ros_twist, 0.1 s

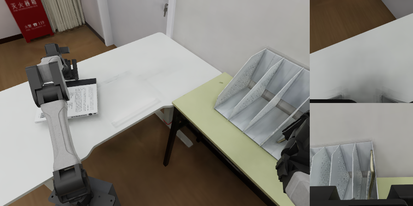R 337 -351 219, 86 -48 -16, -50 -85 -14, 27. L 510 629 3, 59 32 -74, 47 -88 -1, 74. Camera -119 -4 716, 64 17 -75, 27 -96 2

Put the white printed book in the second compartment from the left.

right_twist: {linear: {x: -0.003, y: 0.000, z: -0.001}, angular: {x: -0.02, y: -0.03, z: 0.01}}
right_gripper: {position: 0.027}
left_twist: {linear: {x: -0.024, y: -0.015, z: -0.014}, angular: {x: -0.06, y: 0.04, z: -0.01}}
left_gripper: {position: 0.074}
